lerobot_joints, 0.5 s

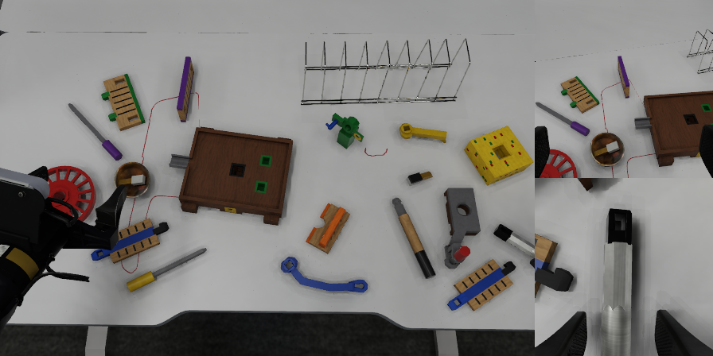R joints -52 114 -60 24 57 -116, 246 -464 22, 11 40 -91, 80 -58 -16, 46. L joints -22 40 -24 21 16 -24, 252 240 251, 86 -21 -46, -24 -97 -1, 101. Camera -7 -10 853, 42 1 -91, 2 -100 -1
{"right_j1.pos": -51.6, "right_j2.pos": 113.9, "right_j3.pos": -60.1, "right_j4.pos": 23.9, "right_j5.pos": 56.6, "right_j6.pos": -116.2, "right_grip.pos": 46, "left_j1.pos": -21.6, "left_j2.pos": 39.9, "left_j3.pos": -24.0, "left_j4.pos": 21.0, "left_j5.pos": 15.6, "left_j6.pos": -23.5, "left_grip.pos": 100}

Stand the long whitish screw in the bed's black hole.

{"right_j1.pos": -51.2, "right_j2.pos": 114.1, "right_j3.pos": -59.5, "right_j4.pos": 24.0, "right_j5.pos": 56.6, "right_j6.pos": -116.4, "right_grip.pos": 46, "left_j1.pos": -21.6, "left_j2.pos": 39.9, "left_j3.pos": -24.0, "left_j4.pos": 21.0, "left_j5.pos": 15.6, "left_j6.pos": -23.5, "left_grip.pos": 100}
